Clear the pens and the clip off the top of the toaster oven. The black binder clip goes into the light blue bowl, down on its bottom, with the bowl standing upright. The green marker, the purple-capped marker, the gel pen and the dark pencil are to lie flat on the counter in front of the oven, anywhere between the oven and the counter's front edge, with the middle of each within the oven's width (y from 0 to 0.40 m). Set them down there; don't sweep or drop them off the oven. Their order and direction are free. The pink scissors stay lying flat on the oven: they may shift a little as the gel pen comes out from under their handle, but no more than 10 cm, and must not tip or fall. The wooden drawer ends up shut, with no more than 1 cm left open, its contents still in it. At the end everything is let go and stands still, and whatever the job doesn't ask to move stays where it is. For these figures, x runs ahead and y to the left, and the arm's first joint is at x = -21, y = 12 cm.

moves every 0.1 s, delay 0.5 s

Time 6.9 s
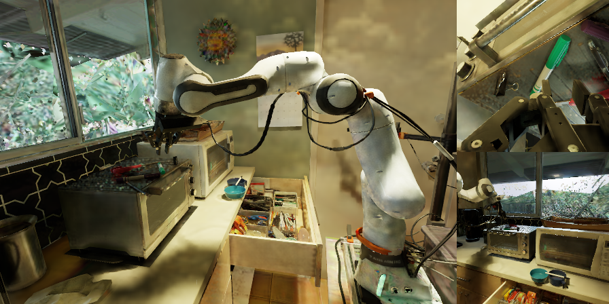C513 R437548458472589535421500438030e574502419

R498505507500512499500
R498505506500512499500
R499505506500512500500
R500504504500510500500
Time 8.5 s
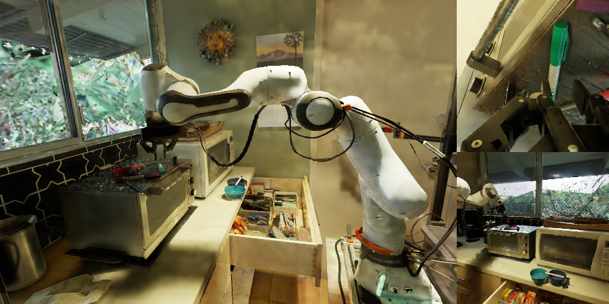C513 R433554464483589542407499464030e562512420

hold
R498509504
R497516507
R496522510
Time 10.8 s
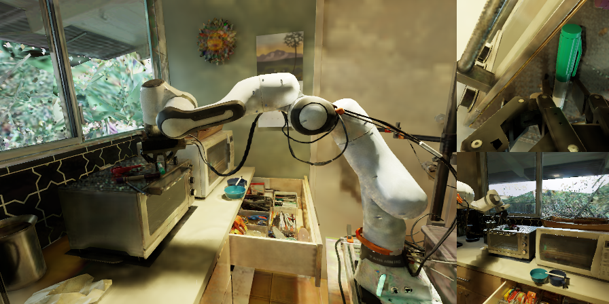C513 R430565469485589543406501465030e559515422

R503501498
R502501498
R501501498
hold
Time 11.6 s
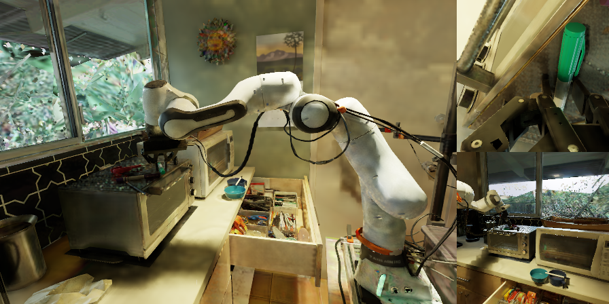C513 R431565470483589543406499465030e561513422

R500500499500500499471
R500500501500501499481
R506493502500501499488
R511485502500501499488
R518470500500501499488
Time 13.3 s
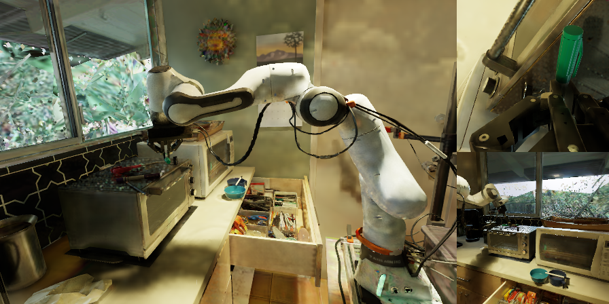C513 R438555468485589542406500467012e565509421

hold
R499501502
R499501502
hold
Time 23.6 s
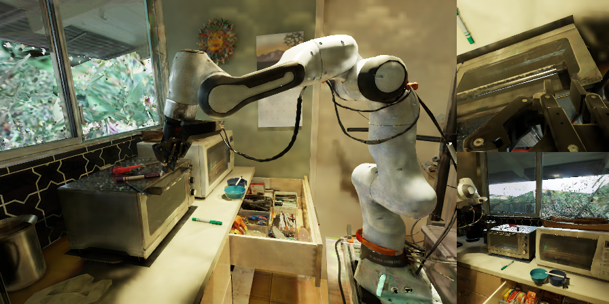C513 R451553419469593519442498419025e592493410

R467506495501507500500
R471505496501506500500
R473506496500506500500
R475506496500505500500
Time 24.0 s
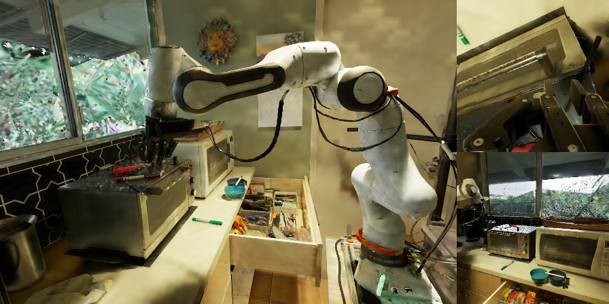C513 R441552417474594521435499424025e579499408

R475506495500505501500
R477507495500505501500
R480508495500504501500
R484508496500503501500
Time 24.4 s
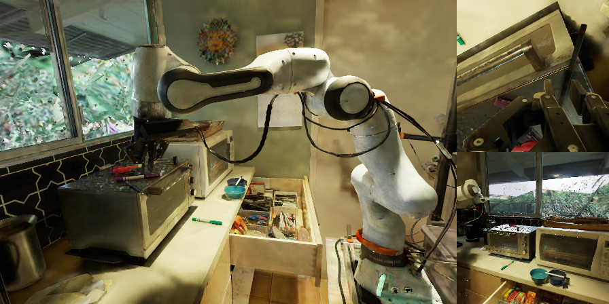C513 R436552415476595522432500427025e571504407

R486508497
R488508497
R489508497
R490508498
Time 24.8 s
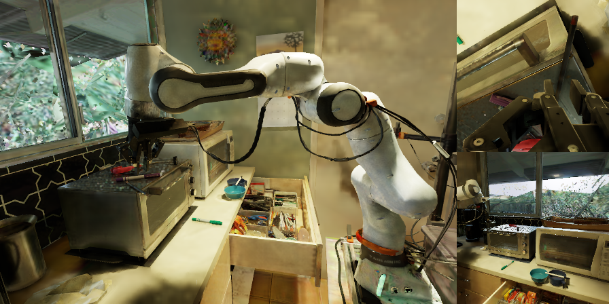C513 R433551415477595523430500429025e567507407

R492506498
R495503499
hold
R501497501
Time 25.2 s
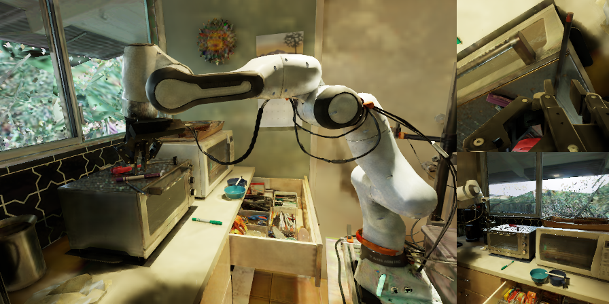C513 R431552414477595523429500430025e565509406

R502497502
R503498502
R503499502
R503500501
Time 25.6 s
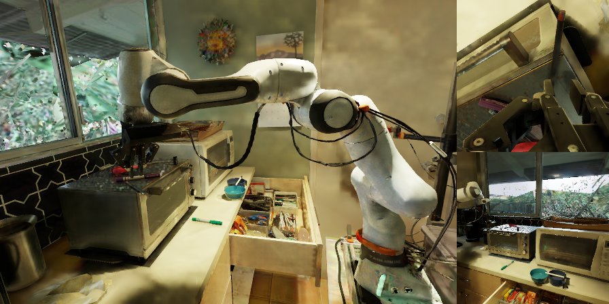C513 R428554414477595523428499431025e562511406

R503500501
R503500501
R503500500
R503500500
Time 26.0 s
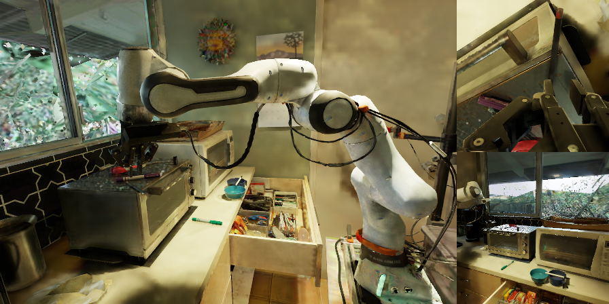C513 R428553414477595523428499431025e562511406

R500510503
R498518505
R496523506
R494523506
R493517504
R492514503
R492511502
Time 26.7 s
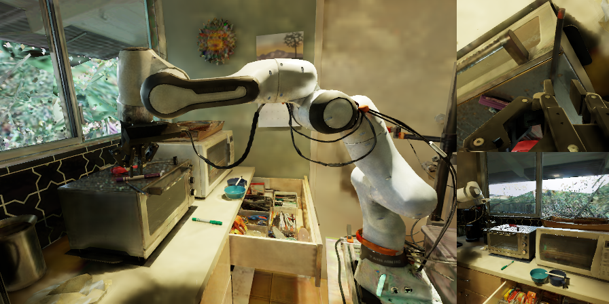C513 R429554414478595523428500431025e562511406

R492511502
R491511503
R491511503
R491511503
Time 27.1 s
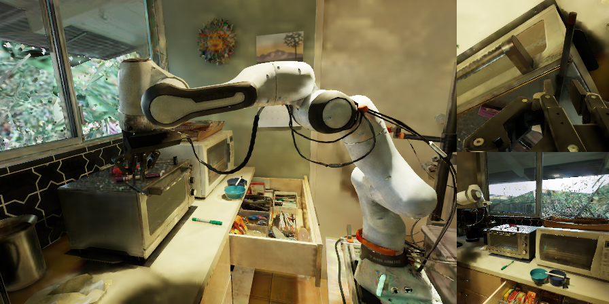C513 R429560416479595523428501431025e562511406

R491510503
R491507502
R491505501
R491503501
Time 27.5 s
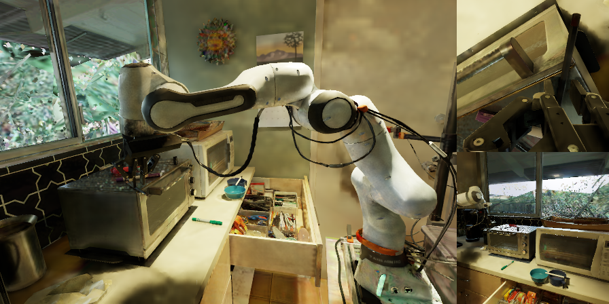C513 R428563416479595523428501431025e562511407

R491503501
R491503501
R493503501
R495503500
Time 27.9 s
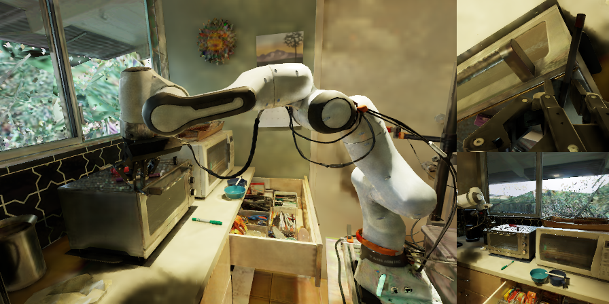C513 R428565417479595523428501431025e562511407

R497502500
R498501500
hold
hold
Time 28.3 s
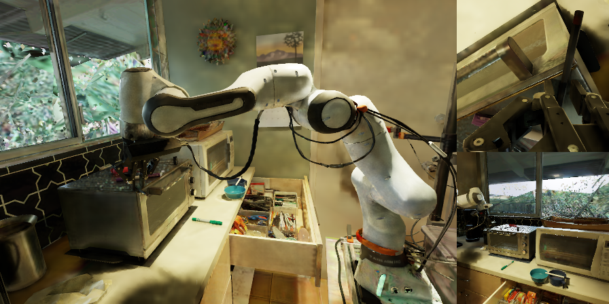C513 R427565417478595523428500431025e562511407

hold
hold
hold
hold
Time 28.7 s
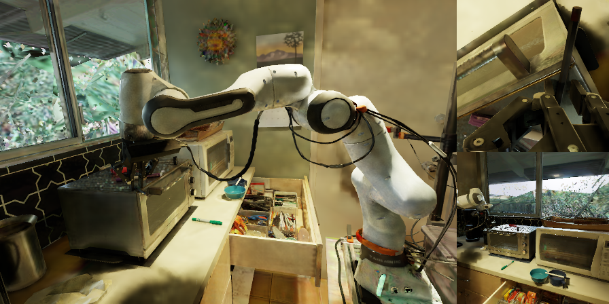C513 R426565417477595523428499431025e562511407

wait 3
R499501500500500500474
R499501500500500500474
R500501500500500499477
R501501501500500499486
R502501501500500499493
R503501501500500499493
R503492499500500499493
R504484497
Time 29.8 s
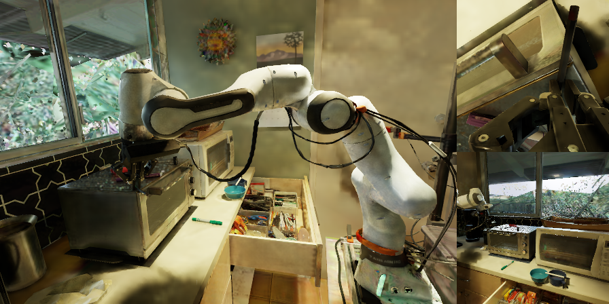C513 R426565417476594523428499430010e561511407

R510470496
R516456494
R514460494
R513469494
R510479495
R508487495
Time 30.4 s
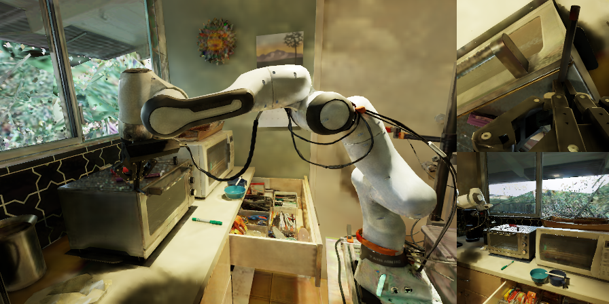C513 R426565417477595523428500431006e561512407

R507489495
R507489495
R507490496
R506491497
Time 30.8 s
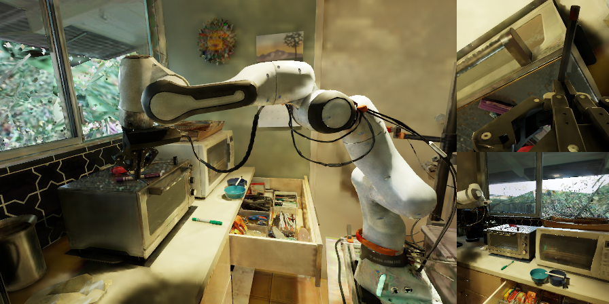C513 R428557416477595523427499432006e562511407

R504495499
R503499501
R501502501
R501504501
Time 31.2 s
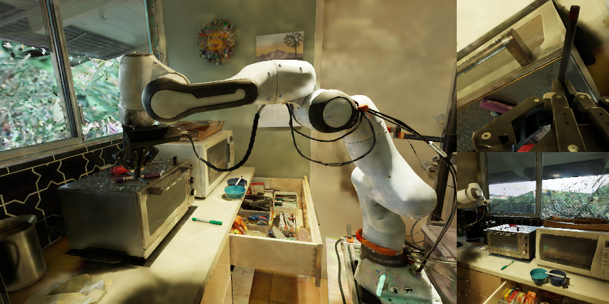C513 R428556416477595523427499431006e562511407

R500503501
R500502501
hold
hold
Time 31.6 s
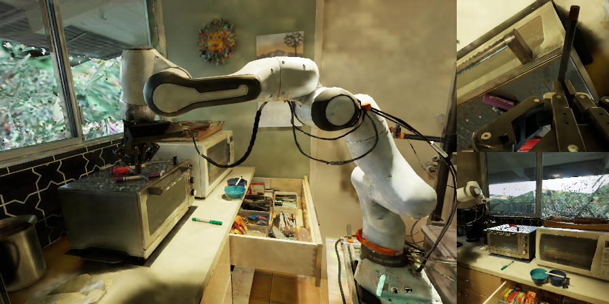C513 R429553415477595523428499430006e564510406

R499499501
R498499501
R498499501
R498500501
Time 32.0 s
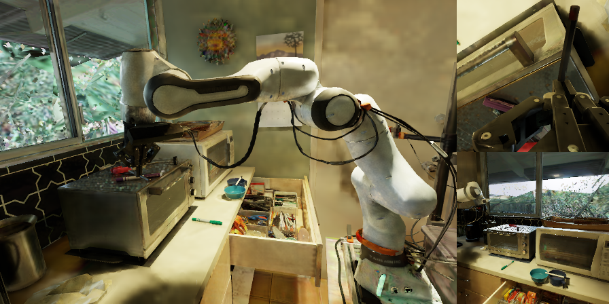C513 R430554415478595523428500430006e564509406

R498500500
hold
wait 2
R514500495500496500493
R528500491500491500493
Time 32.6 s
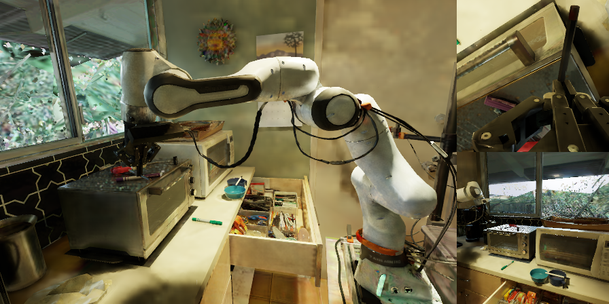C513 R430554415478595523428500430006e564509407

R536500490500489499493
R547499487500487499493
R553499484500486499493
R557500482499484499493
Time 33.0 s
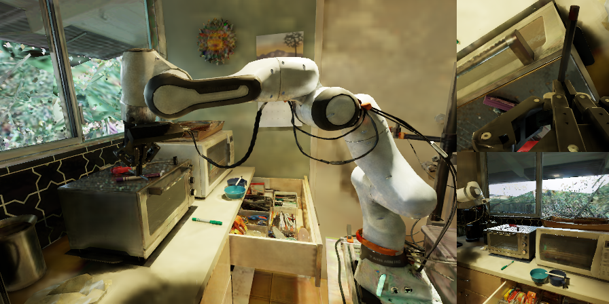C513 R430554415477595523428500430006e565509407

R548501485499488499493
R548502485499487500493
R548504485499486500493
R551505483498484500493
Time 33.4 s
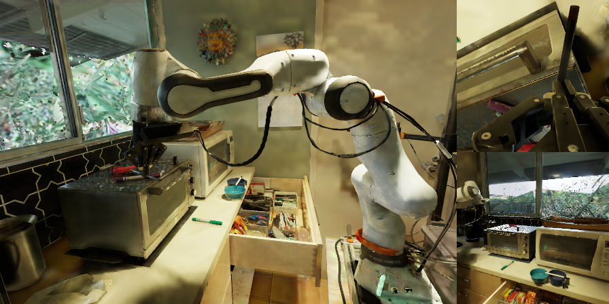C513 R437554414475594521436500423006e573502407

R542504486498488500493
R541510488498487500493
R540517489499486500493
R542524489499484500493
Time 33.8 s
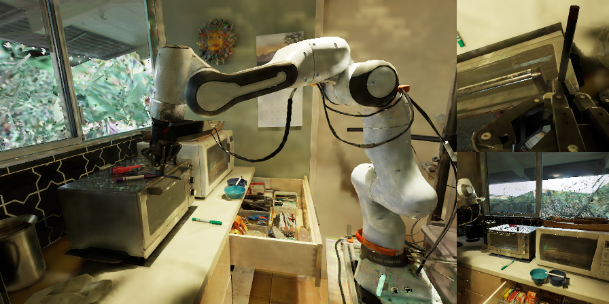C513 R449553410472594519446501416006e588495408

R533519491499488500493
R525525494499488501493
R517531498498487501493
R512539501498485501493
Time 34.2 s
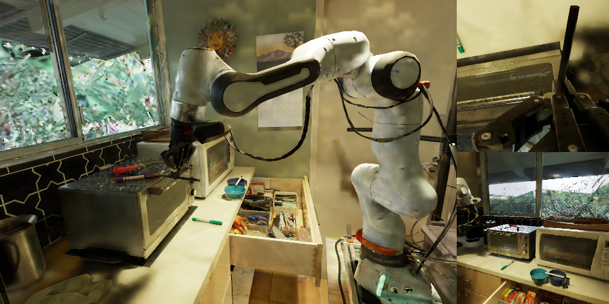C513 R461556407471595514458501409006e600491409

R507531503499488500493
R502532505499488500493
R497533505499487501493
R494538505499485501493
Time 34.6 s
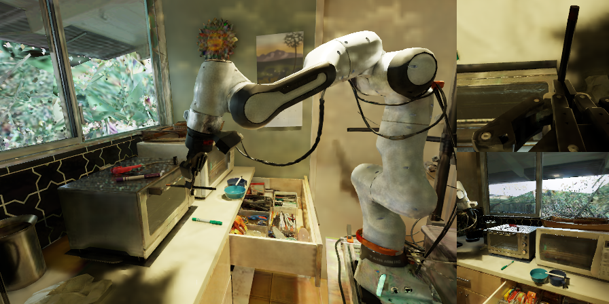C513 R470563406469595511470501405006e609489410

R493531504499488500493
R489534505499490500493
R484536505499492500493
R481542506499492500493
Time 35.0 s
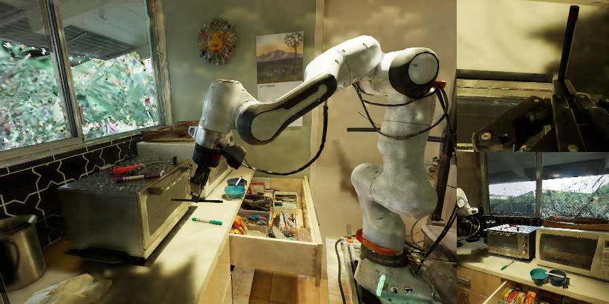C513 R473575407468595506483501401006e611489411

R483534504499494500493
R480536505499496500493
R478536506
R476540507
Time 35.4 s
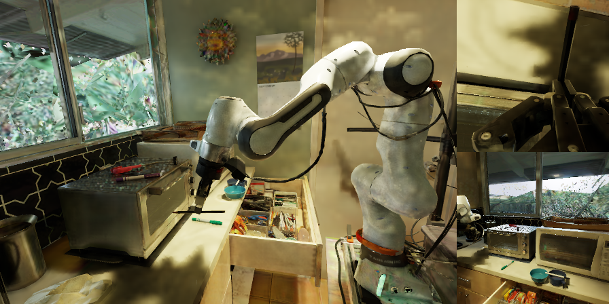C513 R474585409468595502495500400006e608489411

R478533506
R476535507
R474537507
R471538508
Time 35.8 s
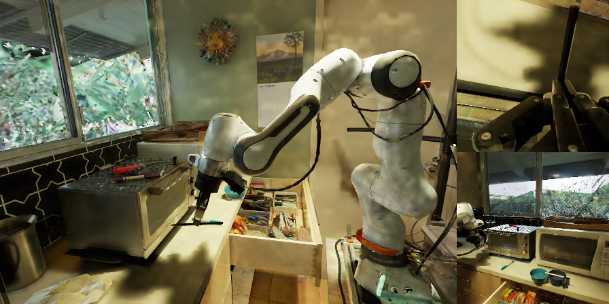C513 R471597411468595500500500400006e601491411

R472532507
R473530505
R475526503
R477523501
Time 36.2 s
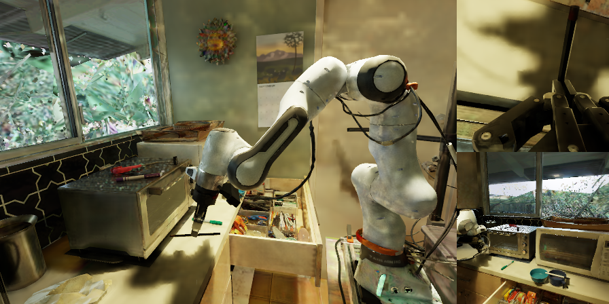C513 R469608413468595500501500400006e593493411

R479520500
R481518498
R482515497
R483513496
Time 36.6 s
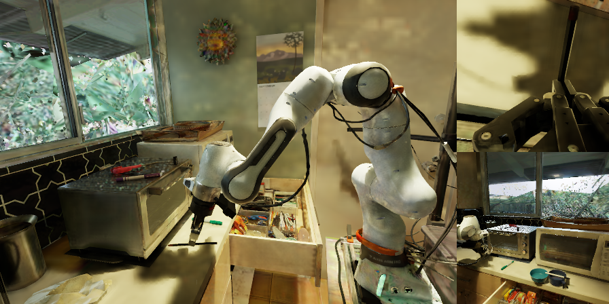C513 R465617416468595500501500400006e585496411

R484512496
R485511496
R485511496
R485509496
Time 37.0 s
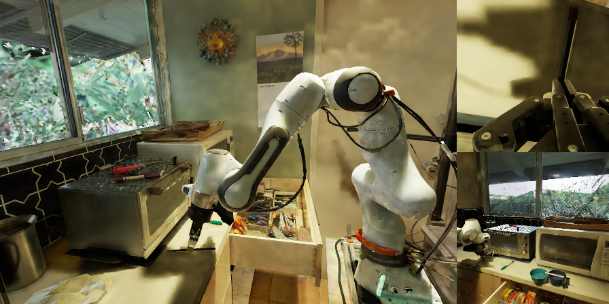C513 R464623417468595500500500400006e580498410

R486506496
R486504496
R486502496
R486502496
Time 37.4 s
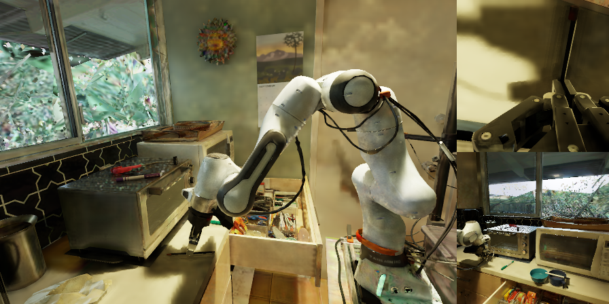C513 R463627417468595500501501400006e578499410

R486502496
R488502496
R491503498
R495502499
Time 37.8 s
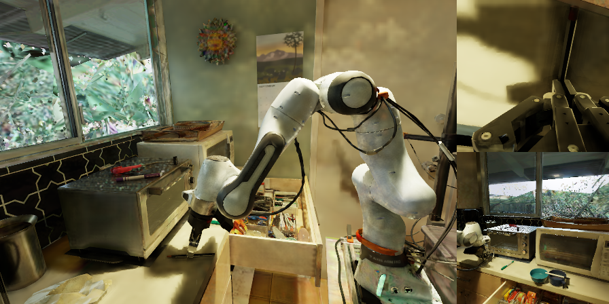C513 R463628417468595500501501400006e576500410

hold
hold
R503499500
R504499499
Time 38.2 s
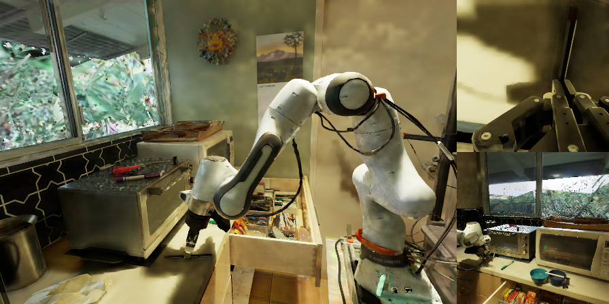C513 R460628416467594499501500400006e575501411

R504499499
R504499499
R504499500
R504499500
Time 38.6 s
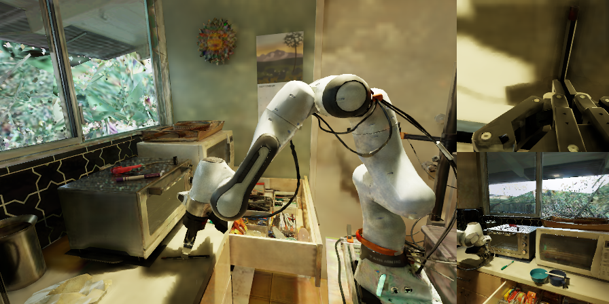C513 R459629416467594499501499400006e573502411

R503499500
R503498500
R503498500500500500524
R503498500500500500524
R502498500500500500524
R502498500500500500515
R503485500501500500506
R505473500
R506452502501499500500
R507435504501498501500
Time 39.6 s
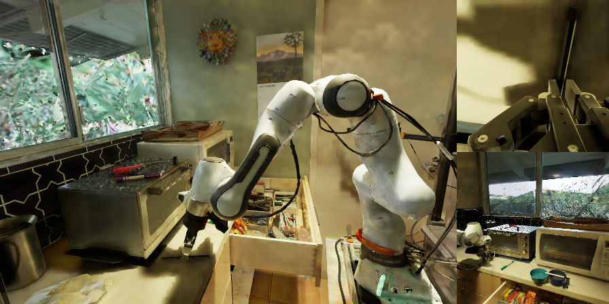C513 R459629416468595499501499400019e574502411

R506424507501497501500
R505419510502496501500
R503419513502496501500
R500421515502496501500
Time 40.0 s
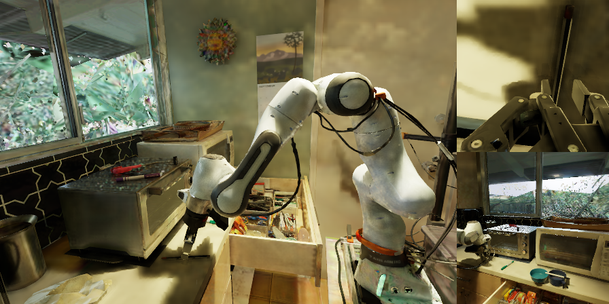C513 R460625416468595498501499400030e577500411

R498423515502496500500
R496425516503496500500
R489427518503495500500
R483428520503496500500
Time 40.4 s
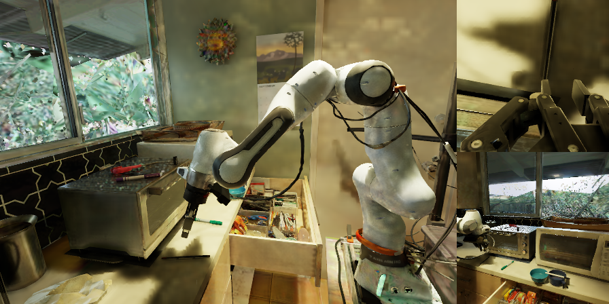C513 R461604416467594496504497400030e589494411

R468435526503495501500
R455442531503494501500
R446461533502494500500
R439479531501494500500
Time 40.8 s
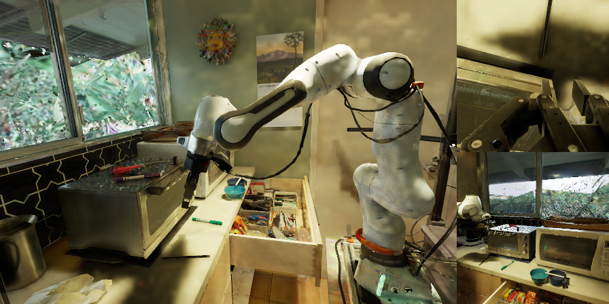C513 R463579418467594494509497400030e600491412

R434492530501494500500
R444501523501496499500
R444504522501496499500
R445505522501495500500
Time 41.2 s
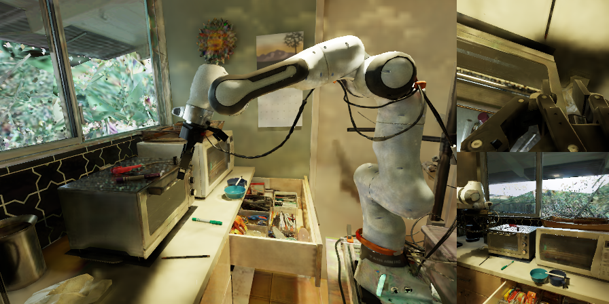C513 R459558423466594493515499401030e600491413

R446503522501495501500
R449504522501496501500
R454505520501497500500
R459505517501498500500
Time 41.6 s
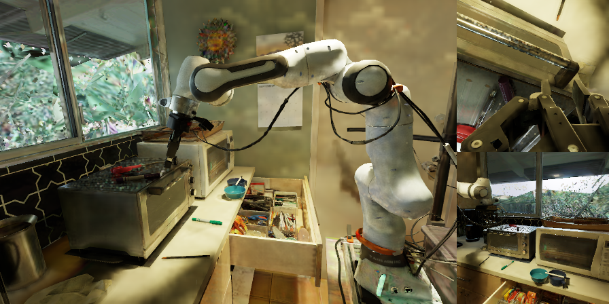C513 R447553430466594491521499402030e588495415

R463505514501498500500
R467505512
R471505511501499501500
R474506510
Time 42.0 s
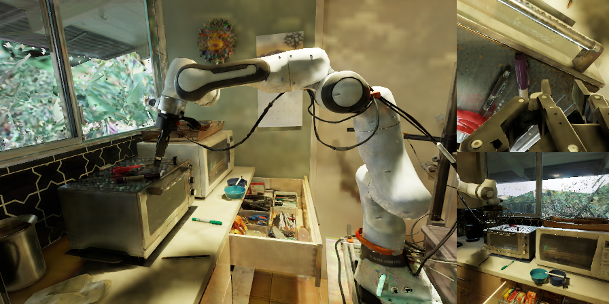C513 R437552434466594489527499404030e577500417

R475506510
R476507509501499501500
R478507509
R480507507
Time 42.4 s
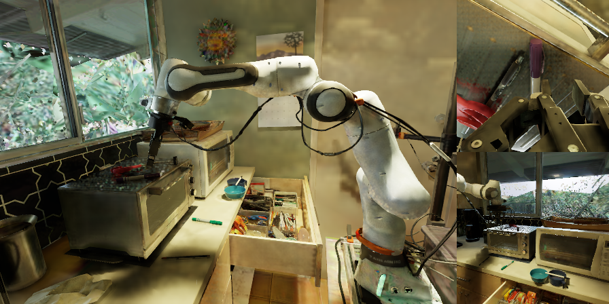C513 R431552437467594488530499404030e569505418

R483507506
R485507505
R487507504
R488507504
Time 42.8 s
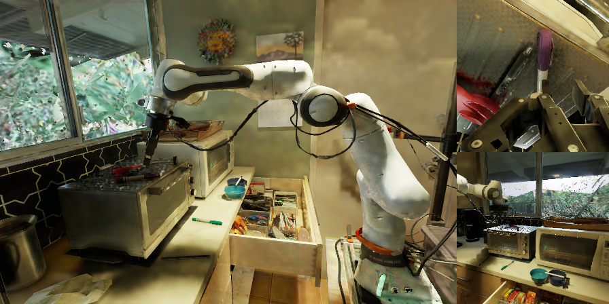C513 R428552439467594488531499405030e566508419

R489507504
R492504503
R495501502
R498498500
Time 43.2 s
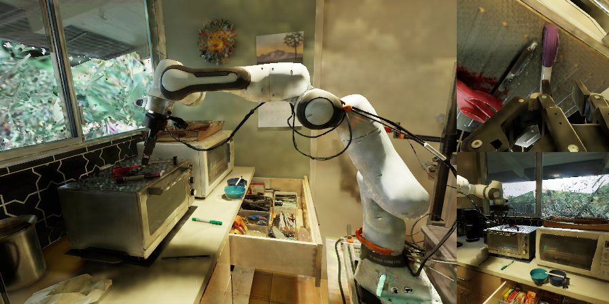C513 R426552439466593488532500405030e564510420

R500496500
R502497499
R502499499
R503500499
